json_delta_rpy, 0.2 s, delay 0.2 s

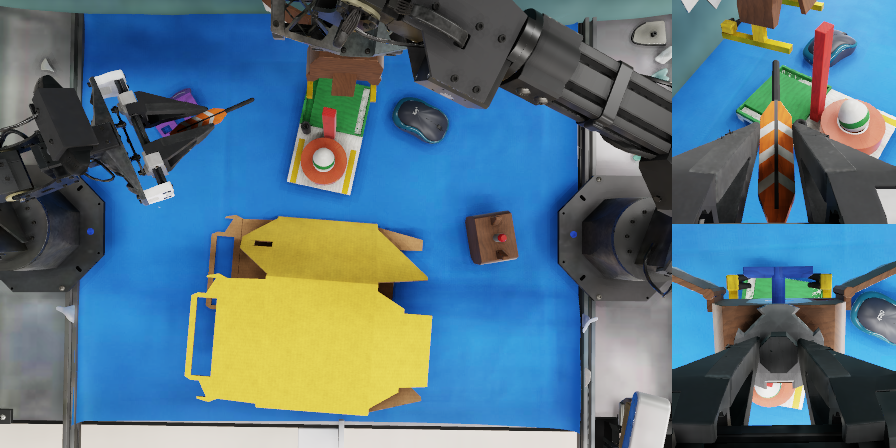R 218 -17 272, 28 4 -96, -2 -100 -5, 20. L 139 170 194, 40 -86 -33, -91 -41 -3, 17. Camera 3 -3 722, 2 0 -100, 2 -100 0

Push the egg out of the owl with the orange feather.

{"right": {"position": {"x": 0.0, "y": 2.1, "z": -12.6}, "rotation": {"roll": -0.5, "pitch": 0.0, "yaw": -1.5}, "grip": 0.00}, "left": {"position": {"x": -0.4, "y": 0.0, "z": -0.1}, "rotation": {"roll": 0.0, "pitch": 0.1, "yaw": -0.2}, "grip": 0.00}}
